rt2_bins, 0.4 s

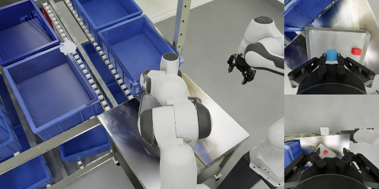R 329 -298 311, -1 2 -100, -100 3 1, 85. L 511 -14 121, 0 0 -100, -60 -80 0, 34. Camera -104 509 1213, 52 -31 -80, -53 -85 -1

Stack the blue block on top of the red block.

0 128 128 128 128 128 128 0 74 74 127 127 127 118 255
